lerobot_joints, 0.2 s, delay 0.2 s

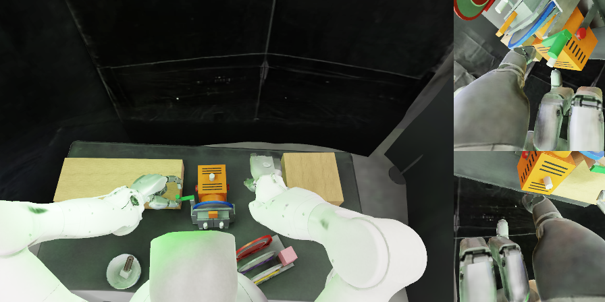R joints 155 -17 -72 120 -28 -31 -31, 478 -125 284, 25 12 -96, -92 33 -20, 38, tips -50 -71 199, -47 -118 199, -26 -78 97, -6 -80 91, 13 -86 80. L joints 136 -40 -73 119 -38 -36 0, 423 109 216, 4 -57 -82, 100 8 0, 38, tips -48 74 196, -47 120 196, -25 78 97, -4 81 92, 15 85 82. Camera 48 -43 1220, 48 0 -88, 4 -100 2
{"right_j1.pos": 155.0, "right_j2.pos": -16.5, "right_j3.pos": -71.7, "right_j4.pos": 120.5, "right_j5.pos": -27.7, "right_j6.pos": -31.5, "right_j7.pos": -30.9, "right_grip.pos": 40, "right_thumb_x.pos": -50.4, "right_thumb_y.pos": -71.1, "right_thumb_z.pos": 199.2, "right_index_x.pos": -47.4, "right_index_y.pos": -118.2, "right_index_z.pos": 198.8, "right_middle_x.pos": -25.6, "right_middle_y.pos": -77.5, "right_middle_z.pos": 96.6, "right_ring_x.pos": -5.6, "right_ring_y.pos": -80.4, "right_ring_z.pos": 90.5, "right_little_x.pos": 12.9, "right_little_y.pos": -86.5, "right_little_z.pos": 80.4, "left_j1.pos": 136.4, "left_j2.pos": -40.3, "left_j3.pos": -73.2, "left_j4.pos": 118.8, "left_j5.pos": -37.7, "left_j6.pos": -35.8, "left_j7.pos": -0.1, "left_grip.pos": 39, "left_thumb_x.pos": -47.9, "left_thumb_y.pos": 73.6, "left_thumb_z.pos": 195.9, "left_index_x.pos": -46.6, "left_index_y.pos": 119.7, "left_index_z.pos": 196.4, "left_middle_x.pos": -24.7, "left_middle_y.pos": 78.3, "left_middle_z.pos": 97.3, "left_ring_x.pos": -3.8, "left_ring_y.pos": 80.6, "left_ring_z.pos": 92.5, "left_little_x.pos": 14.8, "left_little_y.pos": 85.5, "left_little_z.pos": 81.8}

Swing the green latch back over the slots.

{"right_j1.pos": 155.0, "right_j2.pos": -16.5, "right_j3.pos": -71.7, "right_j4.pos": 120.5, "right_j5.pos": -27.7, "right_j6.pos": -31.5, "right_j7.pos": -30.9, "right_grip.pos": 42, "right_thumb_x.pos": -50.3, "right_thumb_y.pos": -71.1, "right_thumb_z.pos": 199.2, "right_index_x.pos": -47.3, "right_index_y.pos": -117.8, "right_index_z.pos": 198.8, "right_middle_x.pos": -25.6, "right_middle_y.pos": -77.5, "right_middle_z.pos": 96.6, "right_ring_x.pos": -5.6, "right_ring_y.pos": -80.4, "right_ring_z.pos": 90.5, "right_little_x.pos": 12.9, "right_little_y.pos": -86.5, "right_little_z.pos": 80.4, "left_j1.pos": 131.9, "left_j2.pos": -39.2, "left_j3.pos": -72.6, "left_j4.pos": 116.9, "left_j5.pos": -38.3, "left_j6.pos": -38.3, "left_j7.pos": 0.6, "left_grip.pos": 35, "left_thumb_x.pos": -47.2, "left_thumb_y.pos": 74.9, "left_thumb_z.pos": 195.6, "left_index_x.pos": -46.4, "left_index_y.pos": 119.1, "left_index_z.pos": 196.2, "left_middle_x.pos": -24.7, "left_middle_y.pos": 78.4, "left_middle_z.pos": 97.3, "left_ring_x.pos": -3.8, "left_ring_y.pos": 80.6, "left_ring_z.pos": 92.5, "left_little_x.pos": 14.8, "left_little_y.pos": 85.5, "left_little_z.pos": 81.8}
